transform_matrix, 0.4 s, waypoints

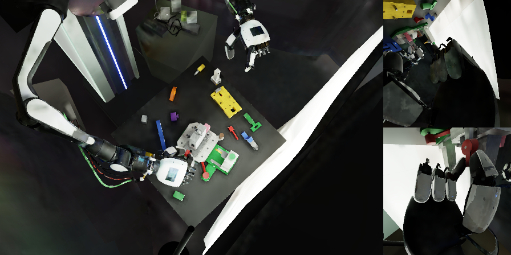R 513 -118 80, -13 95 -29, -99 -15 -3, 9, tips 38 90 66, 39 55 72, 22 74 5, 36 74 -9, 47 74 -25. L 416 241 146, 9 -88 -46, 98 -1 22, 61, tips 43 -115 77, 41 -28 81, 28 -73 16, 41 -70 3, 56 -67 -11. Camera 691 -271 1244, -19 19 -96, 70 71 0
right matrix: 0.074 -0.988 -0.134 0.513 -0.286 -0.150 0.946 -0.118 -0.955 -0.032 -0.294 0.080; gripper: 0.009; thumb: 0.038 0.090 0.066; index: 0.039 0.055 0.072; middle: 0.022 0.074 0.005; ring: 0.036 0.074 -0.009; little: 0.047 0.074 -0.025
left matrix: 0.199 0.976 0.090 0.416 0.472 -0.014 -0.882 0.241 -0.859 0.218 -0.463 0.146; gripper: 0.061; thumb: 0.043 -0.115 0.077; index: 0.041 -0.028 0.081; middle: 0.028 -0.073 0.016; ring: 0.041 -0.070 0.003; little: 0.056 -0.067 -0.011

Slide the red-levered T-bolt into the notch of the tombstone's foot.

right matrix: 0.069 -0.988 -0.140 0.509 -0.288 -0.154 0.945 -0.103 -0.955 -0.025 -0.295 0.081; gripper: 0.000
left matrix: 0.199 0.976 0.089 0.416 0.472 -0.016 -0.882 0.241 -0.859 0.218 -0.464 0.146; gripper: 0.059; thumb: 0.043 -0.116 0.077; index: 0.041 -0.027 0.081
